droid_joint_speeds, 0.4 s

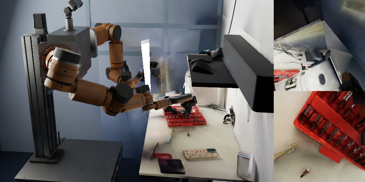R joints 161 -97 -142 -27 -70 13 100, 620 11 32, 19 0 -98, -98 -11 -19, 12, tips -96 -83 139, -87 -100 139, -55 -105 135, -38 -91 41, -19 -109 34. L joints -92 -92 -63 93 102 -126 46, 427 506 133, 93 -2 -36, -10 95 -30, 151, tips -94 46 167, -183 207 116, -159 231 111, -37 91 43, -19 109 34. Camera 519 -1836 857, -10 93 -34, 99 11 0

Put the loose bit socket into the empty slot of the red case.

[0.03, -0.01, -0.08, 0.04, 0.01, 0.02, 0.08, 0.93, 0.000, 0.000, 0.000, 0.000, 0.000, 0.000, 0.000, 0.000, 0.000, 0.000, 0.000, 0.000, 0.000, 0.000, 0.000, 0.00, 0.00, 0.00, 0.00, 0.00, 0.00, 0.00, 0.00, 0.000, 0.000, 0.000, 0.000, 0.000, 0.000, 0.000, 0.000, 0.000, 0.000, 0.000, 0.000, 0.000, 0.000, 0.000]
